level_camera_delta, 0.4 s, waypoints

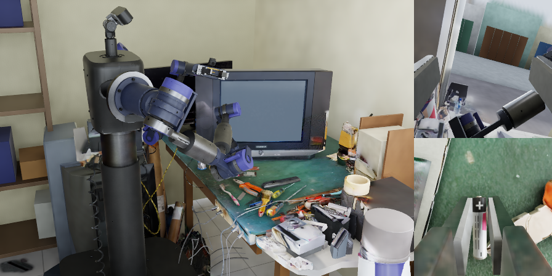R 153 837 1826, 33 94 7, 22 0 -98, 11. L 44 351 1702, 37 -14 -92, -91 -26 -33, 64. Camera 876, 0 34 94, 100 0 0

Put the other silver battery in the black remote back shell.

R502490500501500500495 L499497499500500500499
